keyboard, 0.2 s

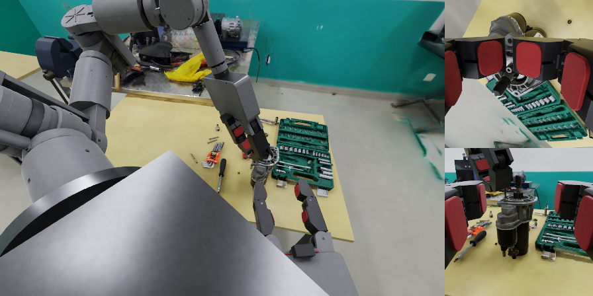R 161 488 281, -6 -4 100, 100 0 6, 106. L 101 508 421, 36 92 -17, -45 33 83, 2. Base. Head 46 48. Camera 690, 0 75 67, 100 0 0

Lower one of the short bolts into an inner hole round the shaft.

R> x1 L> f3 x2
